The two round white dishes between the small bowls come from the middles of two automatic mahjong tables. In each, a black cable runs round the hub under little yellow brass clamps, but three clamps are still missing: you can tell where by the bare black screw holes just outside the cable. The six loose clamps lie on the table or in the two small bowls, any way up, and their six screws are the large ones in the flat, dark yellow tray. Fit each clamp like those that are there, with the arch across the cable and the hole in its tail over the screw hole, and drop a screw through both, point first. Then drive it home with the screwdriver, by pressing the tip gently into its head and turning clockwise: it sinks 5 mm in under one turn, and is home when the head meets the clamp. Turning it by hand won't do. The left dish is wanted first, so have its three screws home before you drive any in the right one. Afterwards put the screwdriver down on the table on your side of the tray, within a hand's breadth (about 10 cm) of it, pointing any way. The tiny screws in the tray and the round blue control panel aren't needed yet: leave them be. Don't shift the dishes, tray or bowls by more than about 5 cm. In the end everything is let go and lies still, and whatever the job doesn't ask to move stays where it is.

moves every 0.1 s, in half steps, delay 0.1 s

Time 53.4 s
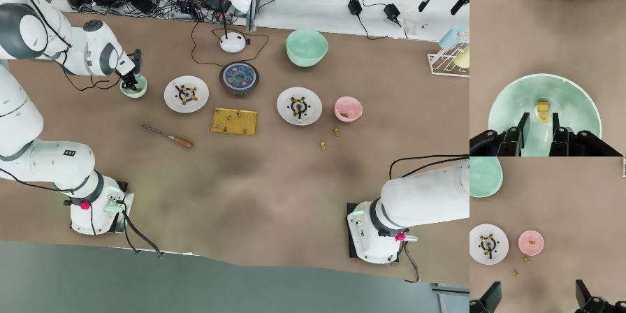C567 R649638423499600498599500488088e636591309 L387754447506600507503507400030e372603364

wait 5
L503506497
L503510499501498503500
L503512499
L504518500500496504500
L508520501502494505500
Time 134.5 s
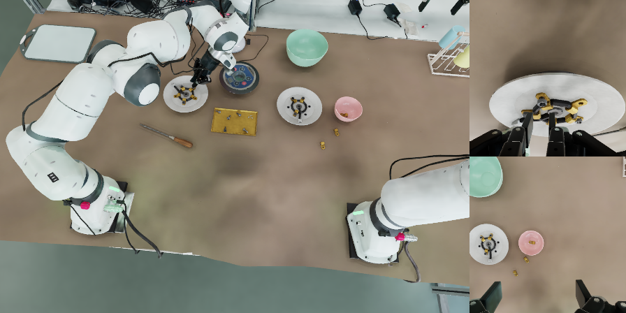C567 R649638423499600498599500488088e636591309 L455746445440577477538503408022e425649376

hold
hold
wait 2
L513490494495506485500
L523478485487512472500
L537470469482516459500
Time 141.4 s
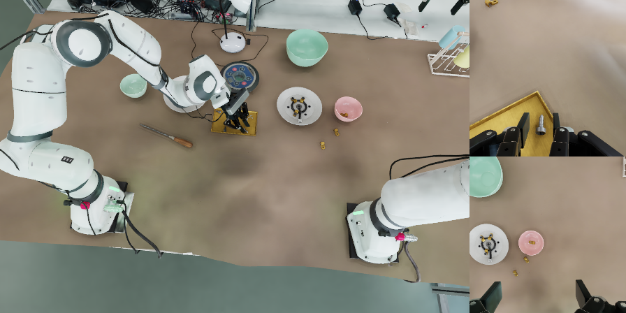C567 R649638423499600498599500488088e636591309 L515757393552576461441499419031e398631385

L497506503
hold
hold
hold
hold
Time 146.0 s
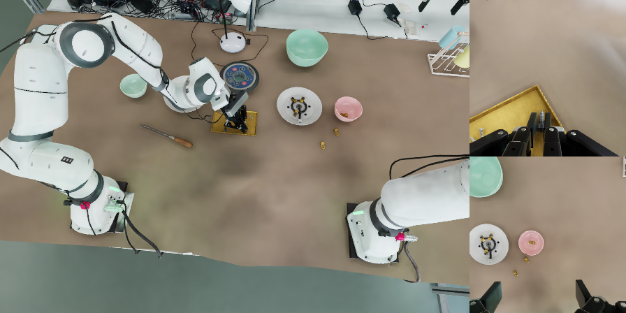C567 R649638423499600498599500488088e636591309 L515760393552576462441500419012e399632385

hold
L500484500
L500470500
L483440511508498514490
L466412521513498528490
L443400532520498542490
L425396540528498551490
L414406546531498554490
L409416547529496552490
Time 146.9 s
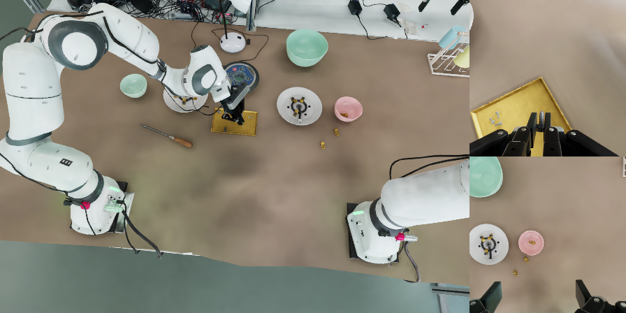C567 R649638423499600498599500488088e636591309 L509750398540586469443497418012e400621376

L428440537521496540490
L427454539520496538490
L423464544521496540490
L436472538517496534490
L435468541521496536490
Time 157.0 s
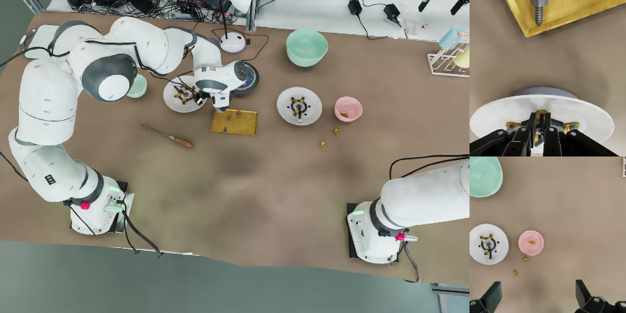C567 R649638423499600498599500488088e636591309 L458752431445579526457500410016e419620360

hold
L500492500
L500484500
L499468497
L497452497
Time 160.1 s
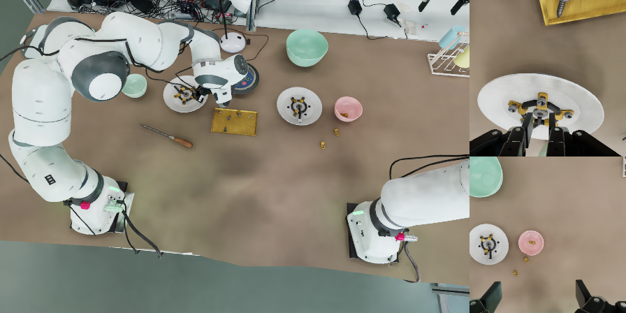C567 R649638423499600498599500488088e636591309 L459744430446580526472512405022e417616358

L515470495538454485500
L513470494537454486500
L513472494537454486500
L510472495537454486500
L511474494537454486500
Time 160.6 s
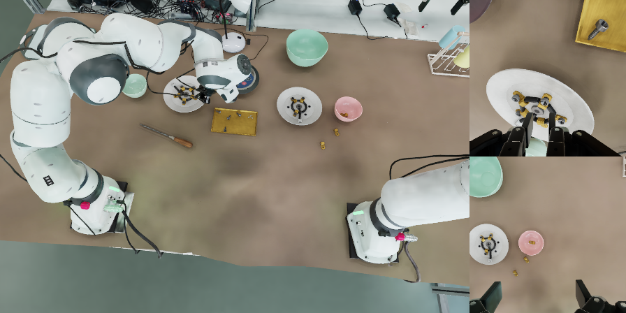C567 R649638423499600498599500488088e636591309 L462741428447580527501533405022e418615356

L511474494537452488500
L511476494537452488500
L513476494537452488500
L515480493537454488500
L515482493537454486500
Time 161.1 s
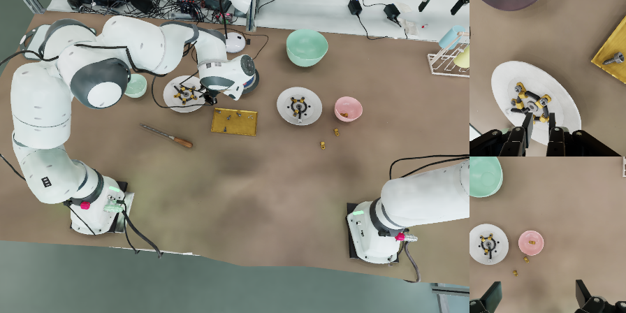C567 R649638423499600498599500488088e636591309 L465739427448580528530548418022e419615353

L515484493537454486500
L515486493537452486500
L517488494537452488500
L519490495537452488500
L521494495537454488500
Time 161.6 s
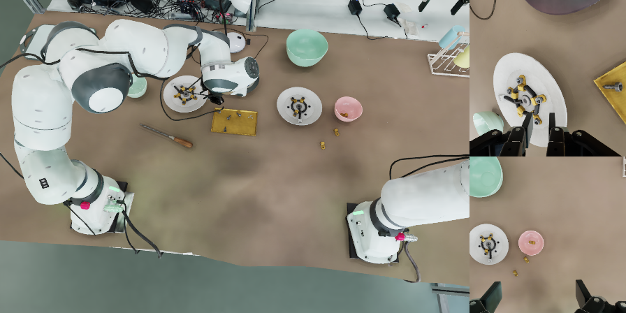C567 R649638423499600498599500488088e636591309 L469738424448580529556558441022e421615351

L521500495539454487500
L520504497539454487500
L522508498537452486500
L524510499537452486500
L523512500537454486500
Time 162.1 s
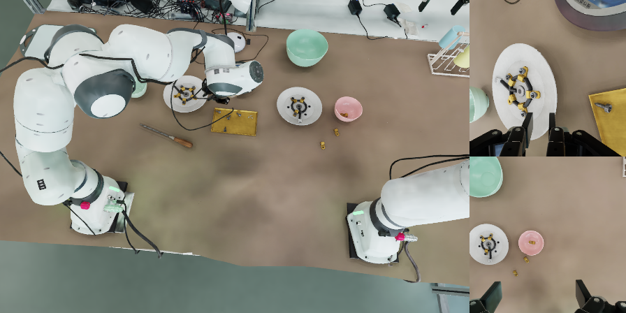C567 R649638423499600498599500488088e636591309 L473738421449580531575559471022e423616348

L523514500537454486500
L523514500537454486500
L525516501537454486500
L525516501537454486500
L525518503537454486500
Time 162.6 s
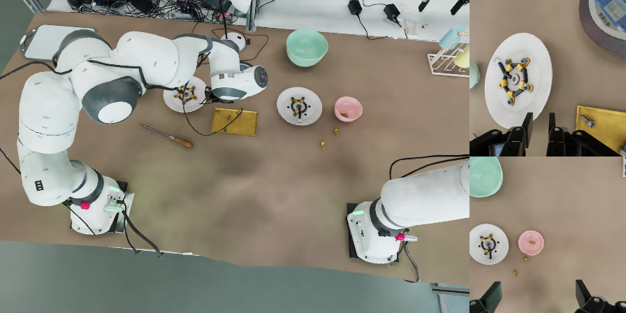C567 R649638423499600498599500488088e636591309 L476740419449580532585553504022e426618347

L525518503537454486500
L523520502538454485500
L522522504540454485500
L522524504540454485500
L522526504539456483500
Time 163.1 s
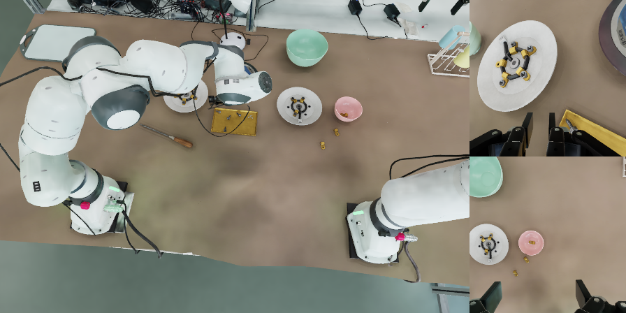C567 R649638423499600498599500488088e636591309 L480744417448579532584540537022e430622345

L521528506539456483500
L523530507539456483500
L520528510539458483500
L519528512535464486500
L517524511531468486500
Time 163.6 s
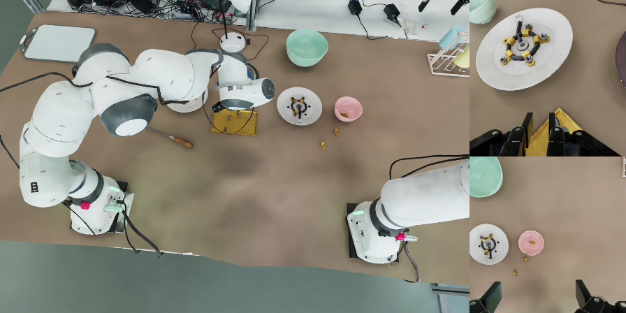C567 R649638423499600498599500488088e636591309 L482748416447578533573521565022e434625343

L517522511528472487500
L515520512526474488500
L514520514526474488500
L512518513525478490500
L512514513519484495500
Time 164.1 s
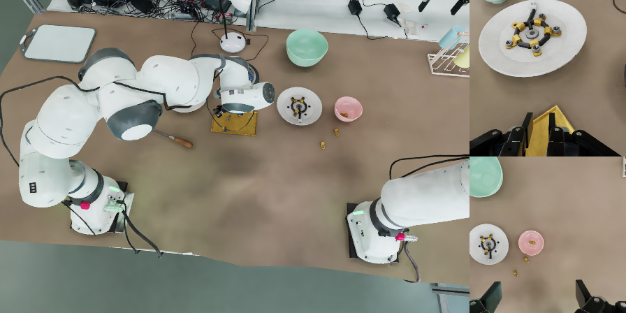C567 R649638423499600498599500488088e636591309 L483752415448578534562508578022e436628342

L510508512516490498500
L512504513513494499500
L510502514511496500500
L508502514511498500500
L508502514511498500500
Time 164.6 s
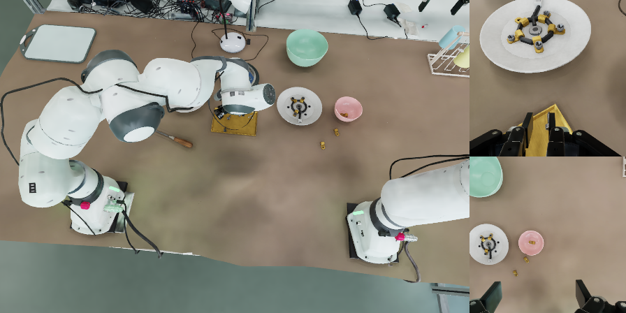C567 R649638423499600498599500488088e636591309 L484753415448578534558504581022e437629342

L507502509509498499500
L507504505506500500500
L503502503
hold
hold
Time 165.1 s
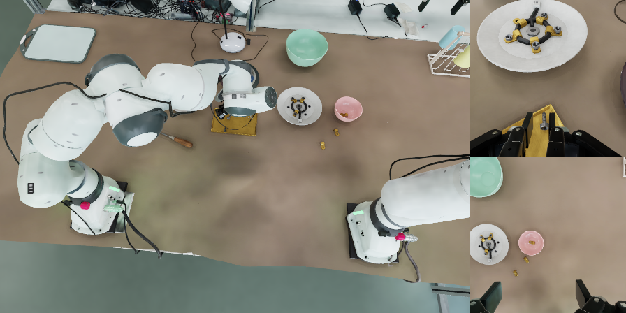C567 R649638423499600498599500488088e636591309 L485754416447576537558500581022e438631340

L497498503
hold
hold
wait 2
L498506499498496499509
L498510499498492499509
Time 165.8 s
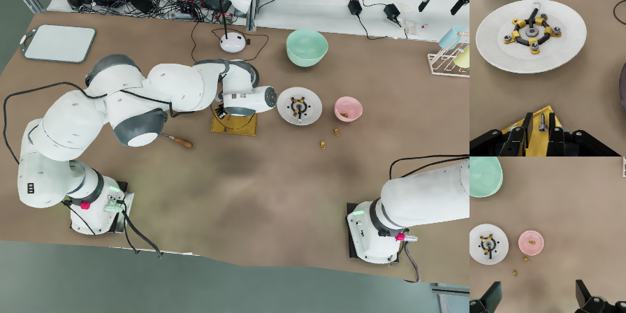C567 R649638423499600498599500488088e636591309 L485754417447576538558500582022e439631340

L497512501498492499508
L497518501500490500500
L499522502499488502500
L500520500499488502500
L500514500499492502500
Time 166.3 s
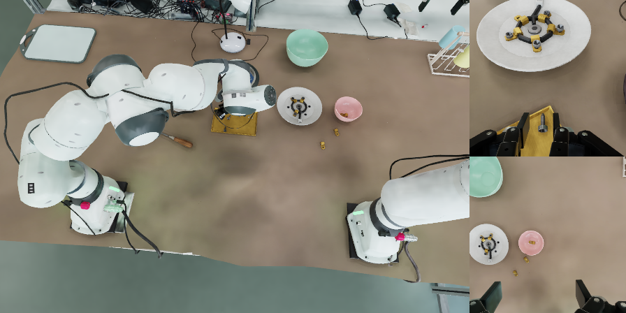C567 R649638423499600498599500488088e636591309 L484756417447577535555499584031e439632341

L498508499499494502500
L497502497499494502500
L498500495
L498500495
hold
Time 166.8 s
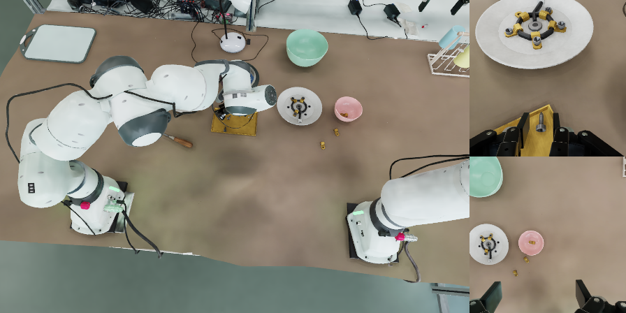C567 R649638423499600498599500488088e636591309 L484757418446577534553499585031e440633342

hold
L501504498
hold
hold
hold
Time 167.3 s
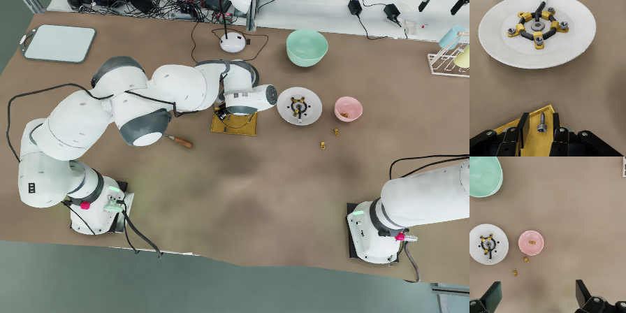C567 R649638423499600498599500488088e636591309 L484757417445577533552500586031e440634342

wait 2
L498502499
L498506499
L498508499
L498512499
L500514500
L502514501
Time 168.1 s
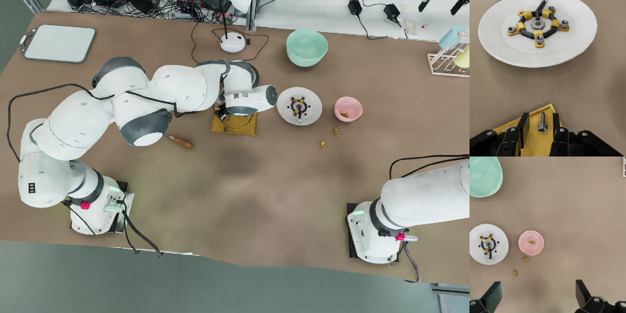C567 R649638423499600498599500488088e636591309 L484758417445576533551500586031e440635343

L502512501
L504508501
L503506503
L503504503
L503502503
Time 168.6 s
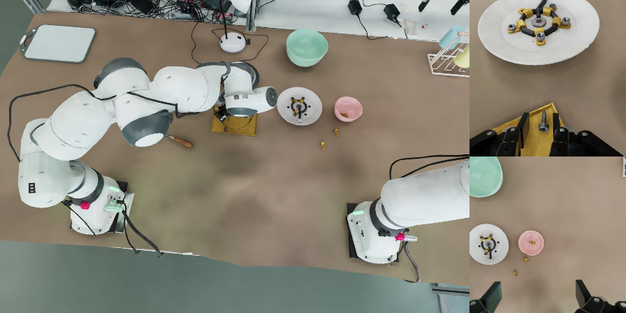C567 R649638423499600498599500488088e636591309 L484759417444576533551500586031e441636343

L503502503
L504502501
L504504501
L504504501
L502504501
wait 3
L500500500500500500470
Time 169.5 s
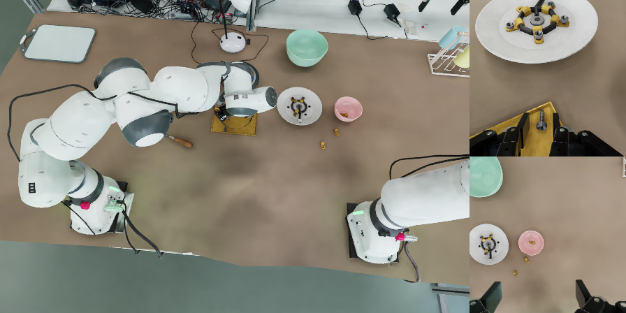C567 R649638423499600498599500488088e636591309 L484760417445577533552500586031e441636343

L498498499500500500470
L498498499500500500470
L498498499500500500486
L498498499500500500488
L498498499500500500488
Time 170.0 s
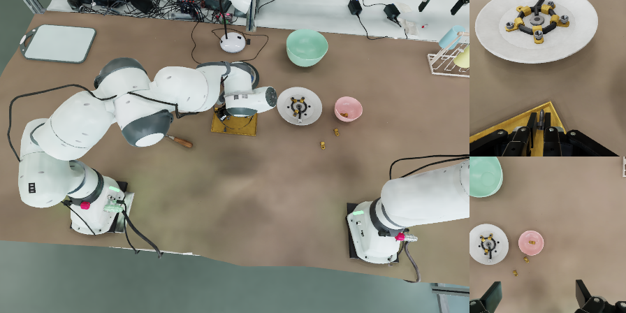C567 R649638423499600498599500488088e636591309 L484760417445577533552500586012e440635343

L498498499500500500488
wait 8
L498484499
L498470499
L486434503494494489490
L474400505485488477490
L453384510481482465490
L439378513475482458490
L424392509474482456490
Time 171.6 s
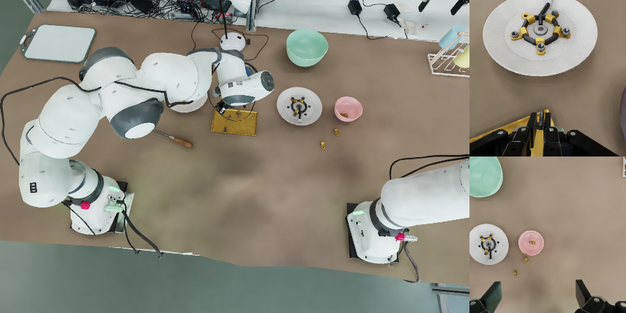C567 R649638423499600498599500488088e636591309 L483749420452584526545498589012e434627344

L419408503474482456490
L417430498479482455490
L420444495480482456490
L422456496483482455490
L423460499483482455490
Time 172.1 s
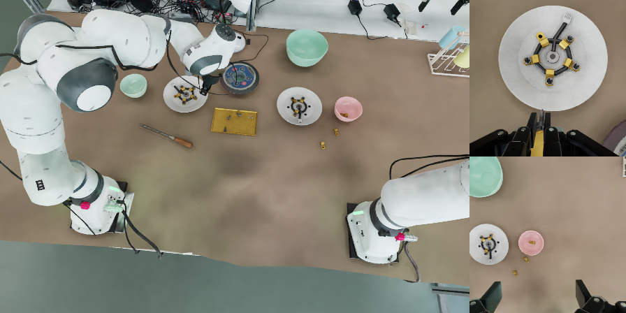C567 R649638423499600498599500488088e636591309 L469734425476597508528499596012e413607347

L422468502487482455490
L421472506489482455490
L423480505492482454490
L425486506494482453490
L429496507496482454490
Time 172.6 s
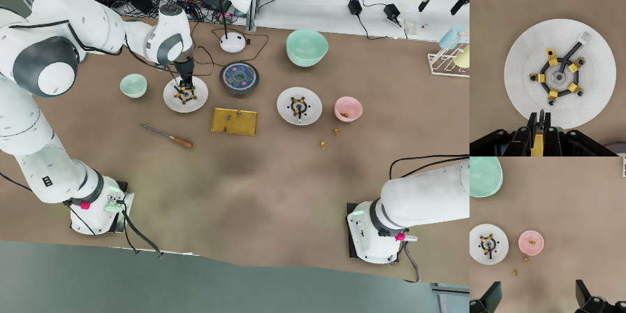C567 R649638423499600498599500488088e636591309 L454731429506600499511501599012e397599347

L431502508498482454490
L435512507500482455490
L441518508503482454490
L464510504505490470490
L473514503506492472490
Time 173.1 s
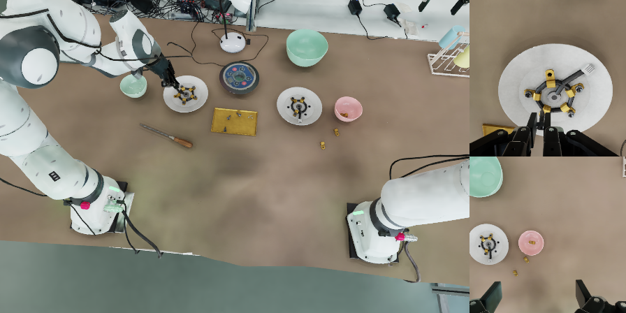C567 R649638423499600498599500488088e636591309 L439735432536593500494502600012e388597348

L488512504506494472490
L491516507506494472490
L493514506505498481490
L497518507504500484490
L506520507504500484490
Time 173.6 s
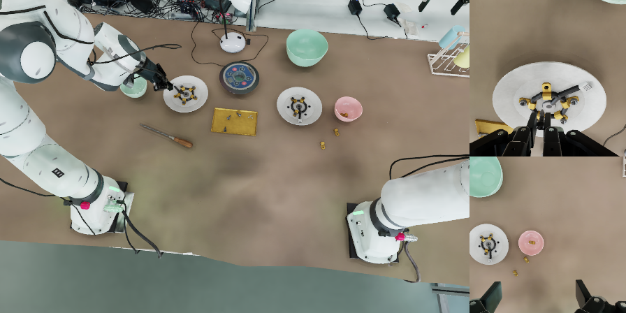C567 R649638423499600498599500488088e636591309 L433738433549587507485501599012e386597349

L511522504504502484490
L509524504504502484490
L509522504504504484490
L510520506504504484490
L510518506502502484490
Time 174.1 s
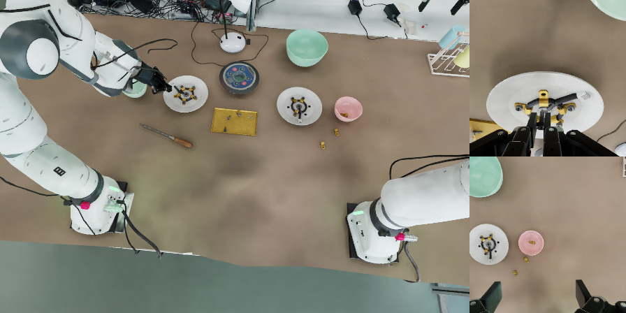C567 R649638423499600498599500488088e636591309 L432741433555582511481500598012e386598352

L513514505502504488490
L517508506502506490490
L519504505503508493490
L523500507503508493490
L522498509504508495490
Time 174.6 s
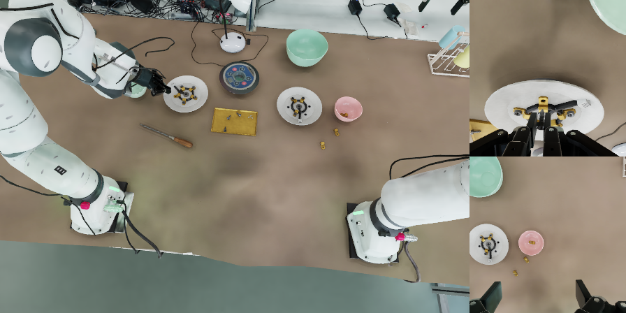C567 R649638423499600498599500488088e636591309 L430743433558580511479501598012e386599354

L521498508504508495490
L518500509504506495490
L512502509
L503504508
L500504504
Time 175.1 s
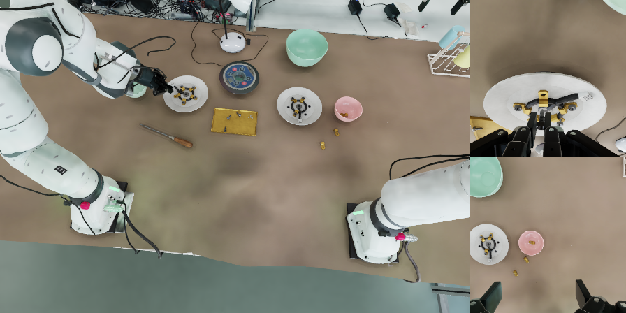C567 R649638423499600498599500488088e636591309 L433743434561579511482500598012e386600355

hold
hold
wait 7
L501504498498498499490
L503510497
L503514497496496499490
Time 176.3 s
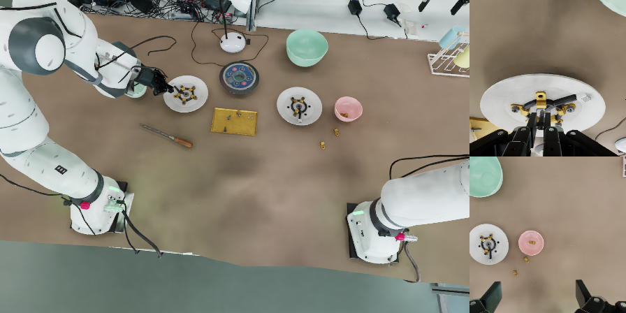C567 R649638423499600498599500488088e636591309 L433744435561578511482500598012e387600356

L504520495496496500490
L504524495496496500490
L503528497496496500490
L503522499
L501518503
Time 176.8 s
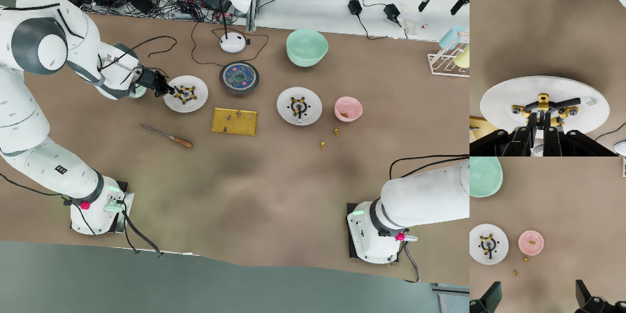C567 R649638423499600498599500488088e636591309 L434746434562578511479502598012e387601357

L500512504
L500508506
L500508506
L500508506
L500508504
L499508504
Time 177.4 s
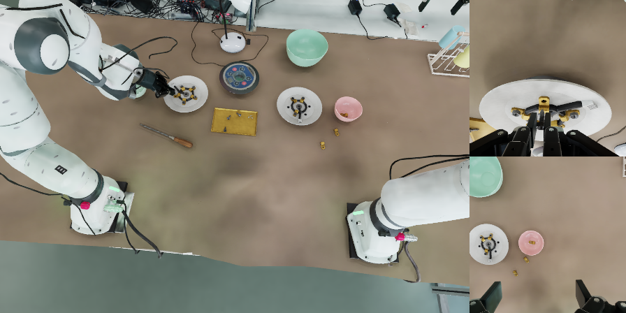C567 R649638423499600498599500488088e636591309 L434747434561578511479503598012e388602358

L499506502
hold
hold
hold
hold
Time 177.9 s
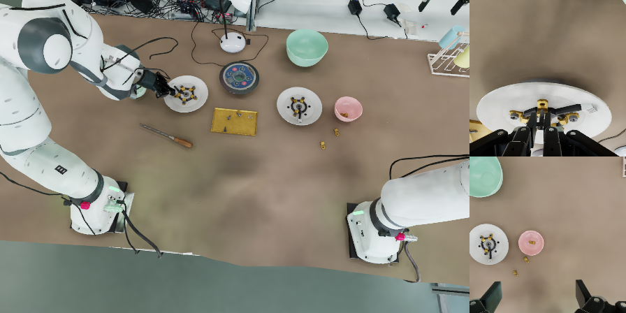C567 R649638423499600498599500488088e636591309 L434748434561578511479503598012e388602359

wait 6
L498500499
L498504499
hold
hold
L499504497
L499504497
L499504497
L499504497
L499504497
L499504497
hold
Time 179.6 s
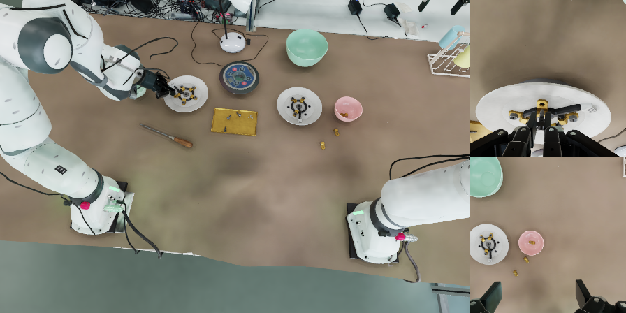C567 R649638423499600498599500488088e636591309 L434748434561578511479503598012e388602359

L500504500
L500506500
L500504500
hold
hold
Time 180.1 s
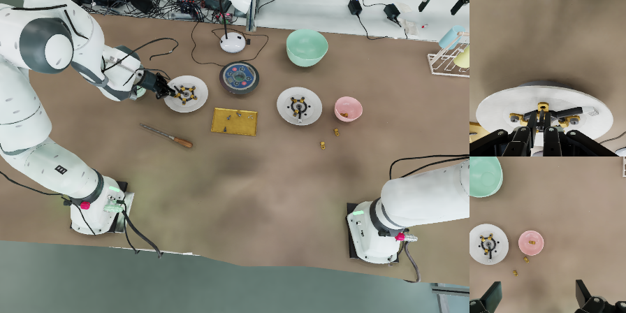C567 R649638423499600498599500488088e636591309 L434749434561578511479503598012e389603359

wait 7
L501502503
L501506503
L501506503
L499506502
L499504502
L501504503
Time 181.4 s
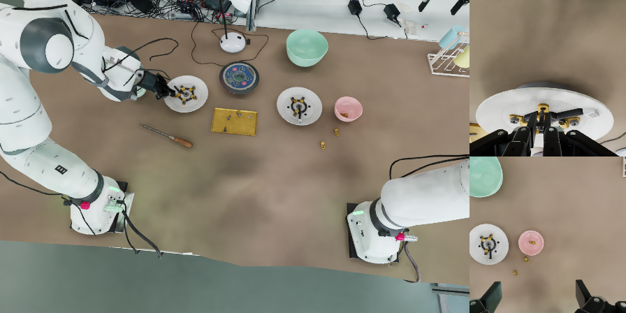C567 R649638423499600498599500488088e636591309 L434750434561578511479503598012e389603360

L501502503
L501502503
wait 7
L500502500
L502506501
L502506501
L502504501
hold
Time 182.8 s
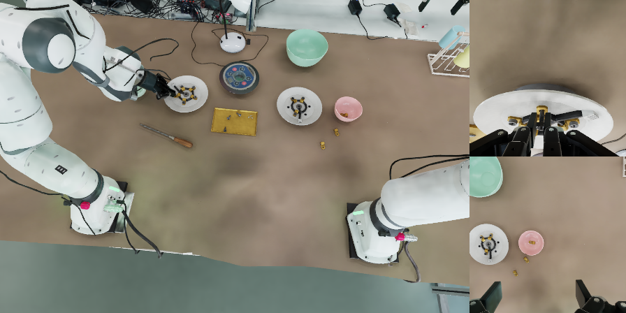C567 R649638423499600498599500488088e636591309 L434750434561579511479503598012e389603360

hold
hold
L500504500
L500506500
L500506500
L500506500
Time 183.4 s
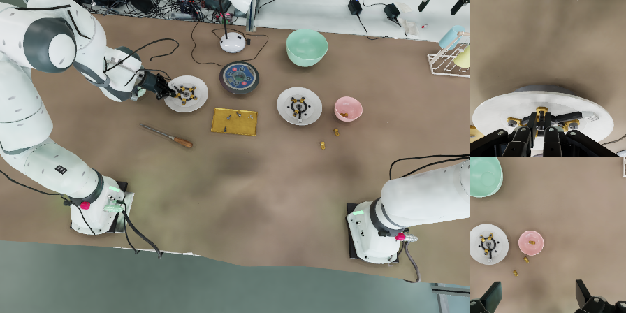C567 R649638423499600498599500488088e636591309 L434751434561578511479503598012e389604361

hold
hold
hold
L500498500500500500514
L500498500500500500510
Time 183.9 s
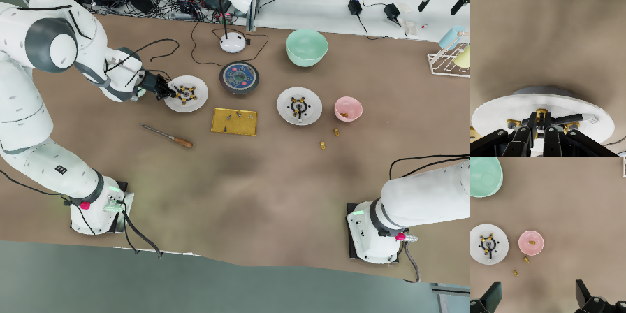C567 R649638423499600498599500488088e636591309 L434752434561579511479503598012e390604361

L500498500500500500510
hold
L500492500
L501484498
L501468498
L501450498
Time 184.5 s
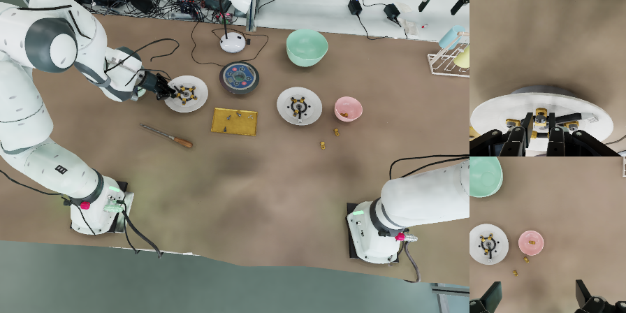C567 R649638423499600498599500488088e636591309 L434751435561578511479502598022e390604361

L500452496
L497458492
L496468488
L494478483
L493482480
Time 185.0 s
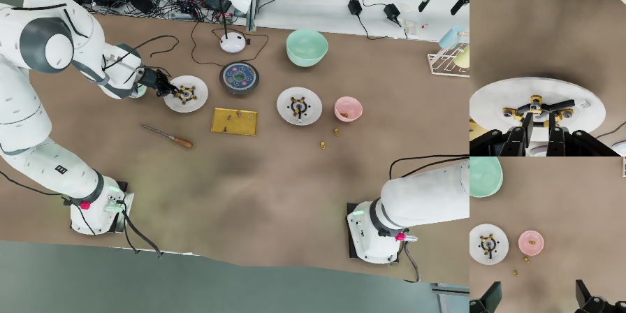C567 R649638423499600498599500488088e636591309 L435747437562578513479501598022e389603359

L493482480
L494482483
L494484487
L495490492
L498496495
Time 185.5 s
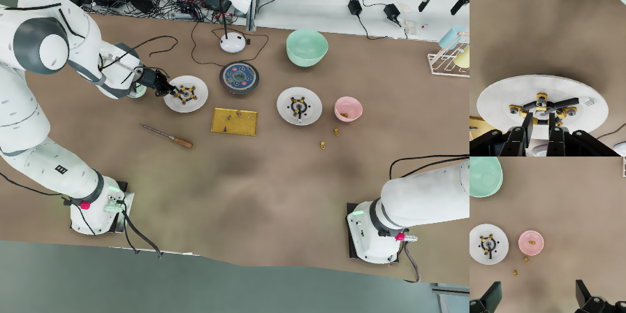C567 R649638423499600498599500488088e636591309 L435745434561578511479503598022e387601357

hold
L499506502
L500506504
L500506504
L500506504
L500506504
L500506504
L500506504
L502506505
L503506503
L503506503
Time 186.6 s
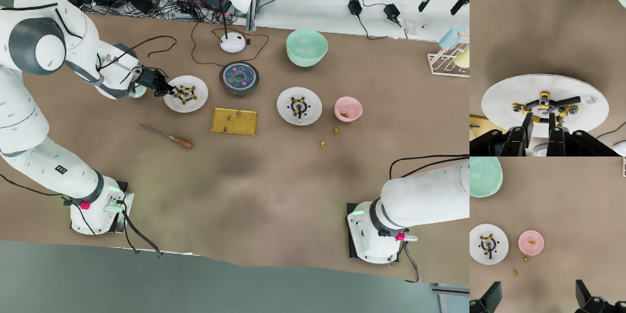C567 R649638423499600498599500488088e636591309 L434744434561578511478503598022e387601356

L502506505
L502506505
L500504504
L501502503
hold
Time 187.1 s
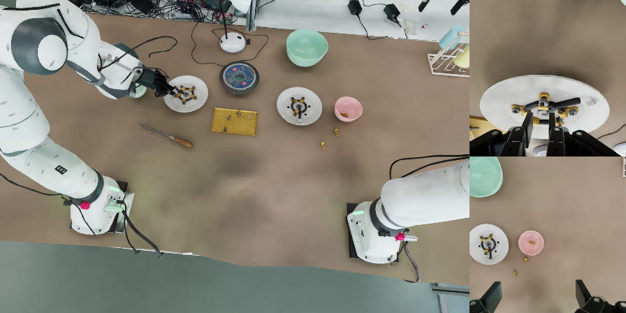C567 R649638423499600498599500488088e636591309 L434745434561579511479503598022e387601357

hold
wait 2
R481522493 L499484497505508504505
R463546486 L497470497510516508505
R446566479 L497456497515522512505
R435576473 L498438495518524513505
